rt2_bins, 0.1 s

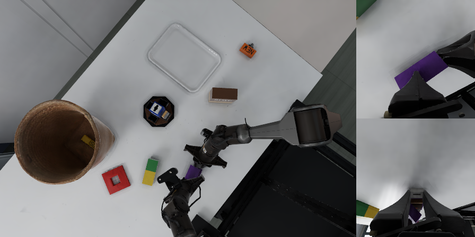R 199 74 17, -13 50 -86, -96 -26 -1, 23. L 198 158 50, -3 -25 -97, -28 -93 25, 0. Camera 335 44 938, 5 -6 -100, -77 -64 0

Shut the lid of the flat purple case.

0 128 128 128 128 128 127 255 125 127 127 128 128 128 255
